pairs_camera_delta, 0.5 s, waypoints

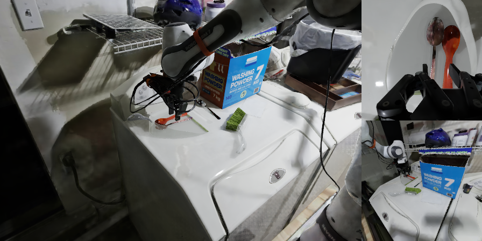R -26 -23 889, -4 81 59, -55 -51 66, 42. Camera 539, 3 -82 -57

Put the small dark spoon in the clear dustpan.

position x=+76 y=-25 z=+2 rotation rx=+10.3 ry=-25.7 rz=-22.3 grip=+16
